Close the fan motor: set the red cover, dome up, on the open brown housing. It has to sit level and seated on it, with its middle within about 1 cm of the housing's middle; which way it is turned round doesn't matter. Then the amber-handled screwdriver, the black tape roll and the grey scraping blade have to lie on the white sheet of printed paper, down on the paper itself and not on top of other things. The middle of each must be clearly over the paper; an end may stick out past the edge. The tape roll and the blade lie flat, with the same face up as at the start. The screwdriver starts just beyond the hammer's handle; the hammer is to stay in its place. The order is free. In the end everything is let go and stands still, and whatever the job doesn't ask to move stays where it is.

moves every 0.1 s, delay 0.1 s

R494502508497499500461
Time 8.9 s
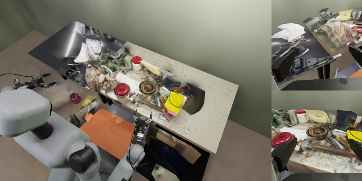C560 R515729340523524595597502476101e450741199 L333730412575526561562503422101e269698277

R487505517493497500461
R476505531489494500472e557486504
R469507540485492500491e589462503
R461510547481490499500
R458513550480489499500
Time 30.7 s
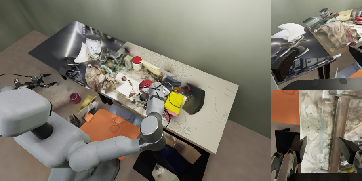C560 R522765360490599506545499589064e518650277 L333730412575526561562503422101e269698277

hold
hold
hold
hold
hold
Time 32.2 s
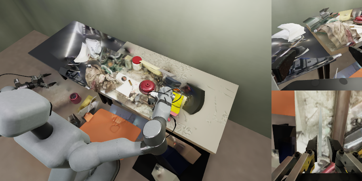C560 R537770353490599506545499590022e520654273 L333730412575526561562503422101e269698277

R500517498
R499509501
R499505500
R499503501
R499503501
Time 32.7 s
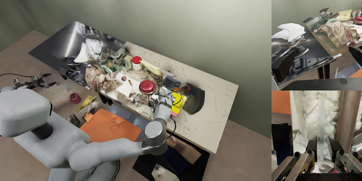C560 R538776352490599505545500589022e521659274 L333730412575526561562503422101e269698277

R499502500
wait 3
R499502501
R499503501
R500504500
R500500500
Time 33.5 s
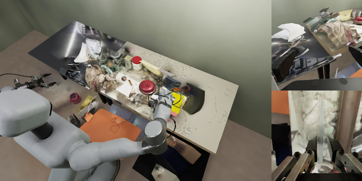C560 R538777353490599506545499589022e521659274 L333730412575526561562503422101e269698277

R500500500
hold
hold
hold
hold
R499501499500500500478
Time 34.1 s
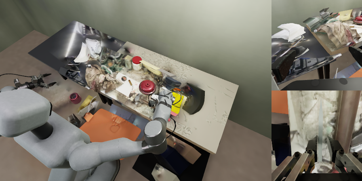C560 R538777353490599505545499589022e521659274 L333730412575526561562503422101e269698277

R499501498500500500478
R499501498500500500488
R500501499500500500493
R500501499500500500493
R500501499500500500493
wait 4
R500491499
R500481499
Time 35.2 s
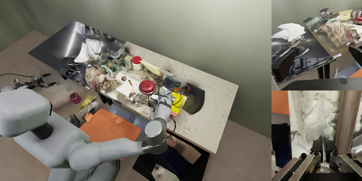C560 R538776352490599505544500590008e521658274 L333730412575526561562503422101e269698277

R491469508
R481463515
R461474525
R449489531
R441498531e497503519
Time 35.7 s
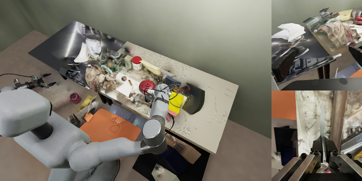C560 R528765359490599506546499589007e519653275 L333730412575526561562503422101e269698277

R442499530e498507521
R440499531
R441498532
R443499533
R445500534
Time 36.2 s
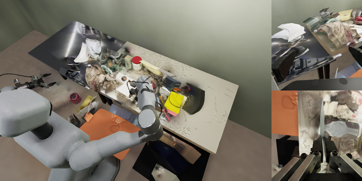C560 R499764375490599505545500589007e516654289 L333730412575526561562503422101e269698277

R452502541
R459502548
R469506551
R475510551
R487518536
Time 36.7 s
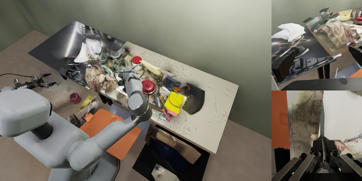C560 R477767397490599505544500590008e505657311 L333730412575526561562503422101e269698277

R494523524
R500520511
R500515505
R501506502
hold
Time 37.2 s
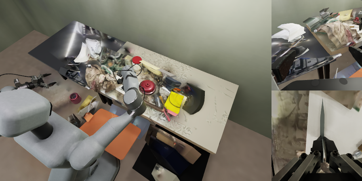C560 R474776405490599505545500590008e499665320 L333730412575526561562503422101e269698277

hold
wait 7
R501500501500500500523
R501500500500500500523
R500491500500500500518
R500482499500500500506
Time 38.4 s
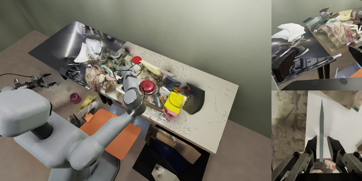C560 R474776406490599506544499590026e500664319 L333730412575526561562503422101e269698277

R500470491
R500464481
R500458472
R499455467e510461468
R498459469e505462470
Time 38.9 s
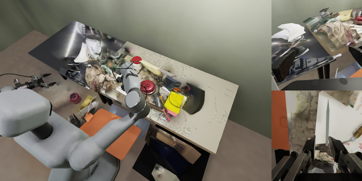C560 R474756396490599506545499589030e503652310 L333730412575526561562503422101e269698277

R501465473
R501477479
R500484486
R499493491e496487494
R500498496e495490499
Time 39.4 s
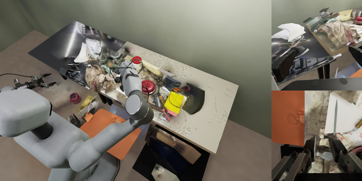C560 R475745388490599506545499589030e505642301 L333730412575526561562503422101e269698277

R501501498
R500502498
hold
hold
hold
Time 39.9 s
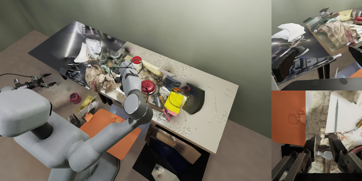C560 R475745388491599506545499589030e504640301 L333730412575526561562503422101e269698277

hold
hold
hold
hold
hold
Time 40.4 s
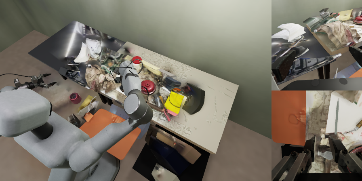C560 R475745387490599506544499590030e504640301 L333730412575526561562503422101e269698277

hold
hold
hold
hold
hold
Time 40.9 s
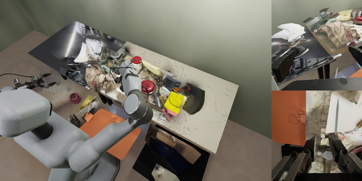C560 R475745387490599506545499590030e504640300 L333730412575526561562503422101e269698277

done
